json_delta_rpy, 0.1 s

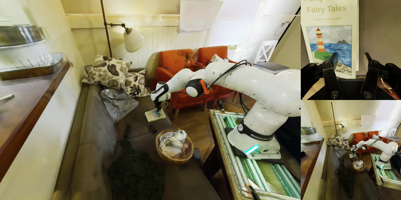R 534 -472 65, 9 -4 -100, 52 -85 8, 55. Camera 423 433 900, 16 -77 -61, -98 -20 0

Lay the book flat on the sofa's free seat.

{"arm": {"position": {"x": -0.1, "y": 0.2, "z": -2.6}, "rotation": {"roll": -0.2, "pitch": -0.1, "yaw": 0.1}}}
